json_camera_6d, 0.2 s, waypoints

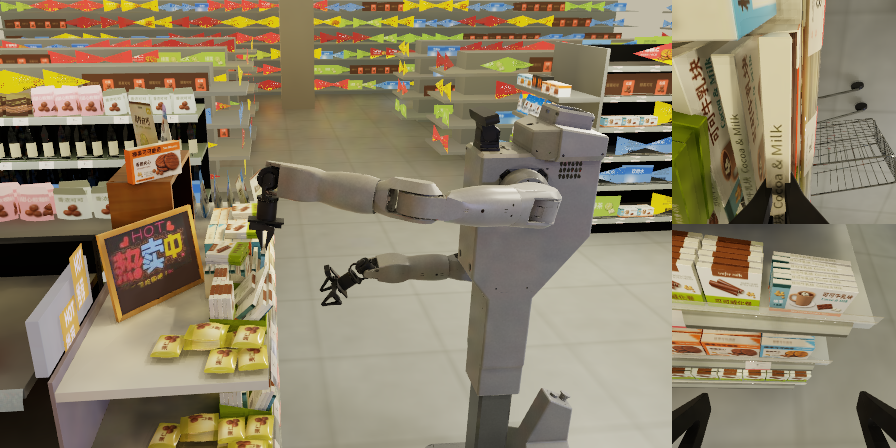R -49 288 2420, -80 55 24, -8 -49 87, 89. L -208 73 1755, -9 98 20, 99 8 10, 6. Base. Camera 768, 0 -94 -34
{"right": {"position": [-0.049, 0.288, 2.420], "rotation": [-0.594, -0.676, -0.437, -0.077, -0.492, 0.867], "gripper": 0.089}, "left": {"position": [-0.208, 0.073, 1.755], "rotation": [-0.086, -0.207, 0.975, 0.992, 0.075, 0.103], "gripper": 0.006}, "base": [0.000, 0.000, 0.000]}

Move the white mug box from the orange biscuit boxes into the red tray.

{"right": {"position": [-0.049, 0.288, 2.421], "rotation": [-0.595, -0.676, -0.435, -0.076, -0.492, 0.867], "gripper": 0.089}, "left": {"position": [-0.210, 0.086, 1.756], "rotation": [-0.070, -0.329, 0.942, 0.993, 0.065, 0.097], "gripper": 0.002}, "base": [0.000, 0.000, -0.001]}
